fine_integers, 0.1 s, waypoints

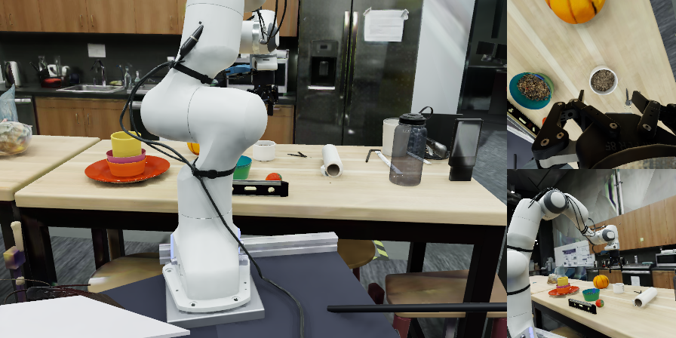R 576 -257 146, 0 0 -100, 64 -76 0, 89. Camera -806 75 443, 93 -20 -32, -21 -98 0
57615,-25701,14632,29508,10774,54,8860

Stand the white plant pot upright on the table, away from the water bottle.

done
